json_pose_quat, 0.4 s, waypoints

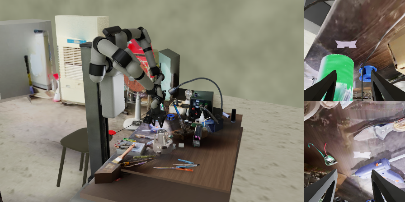R 313 -73 84, 5 18 -98, -98 22 -1, 48. L 199 296 76, 24 -29 -92, 79 61 1, 48. Camera 830 -1591 823, -32 88 -34, 94 34 0
{"right": {"position": [0.313, -0.073, 0.084], "rotation": [0.076, -0.622, 0.778, 0.055], "gripper": 0.048}, "left": {"position": [0.199, 0.296, 0.076], "rotation": [0.177, 0.432, 0.881, -0.080], "gripper": 0.048}}

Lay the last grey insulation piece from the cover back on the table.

{"right": {"rotation": [0.073, -0.617, 0.781, 0.054], "gripper": 0.049}, "left": {"position": [0.195, 0.294, 0.076], "rotation": [0.172, 0.437, 0.879, -0.086]}}
